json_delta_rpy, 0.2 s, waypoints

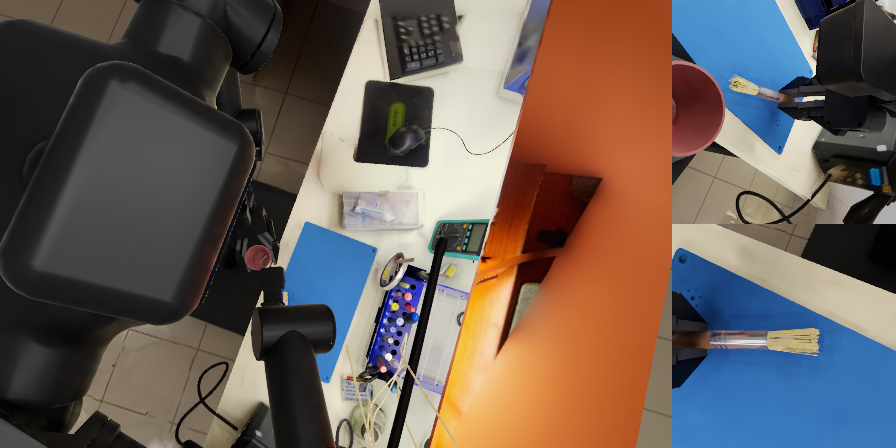R 165 -145 36, 6 -12 -99, 90 43 0, 13. L 54 -9 51, 49 -71 -50, -82 -57 0, 53. Camera 237 -18 952, -6 16 -99, 94 33 0

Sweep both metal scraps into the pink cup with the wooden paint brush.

{"right": {"position": {"x": 10.7, "y": -10.5, "z": -1.6}, "rotation": {"roll": 0.2, "pitch": 0.0, "yaw": 2.1}, "grip": 0.00}, "left": {"position": {"x": 26.0, "y": 1.5, "z": -2.7}, "rotation": {"roll": 0.1, "pitch": -0.1, "yaw": 0.2}, "grip": 0.36}}
